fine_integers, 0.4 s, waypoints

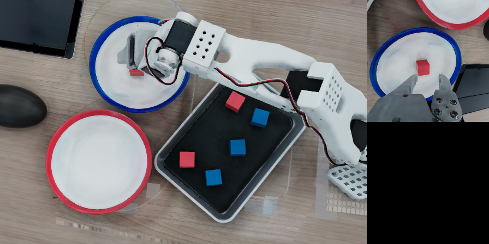R 314 -70 51, 34 -9 -93, 93 20 32, 29. Camera 211 122 666, 4 -19 -98, -98 -19 0
31361,-7008,5125,17884,21606,2192,2913

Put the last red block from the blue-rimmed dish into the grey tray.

31567,-6973,3009,17904,21651,2153,2837
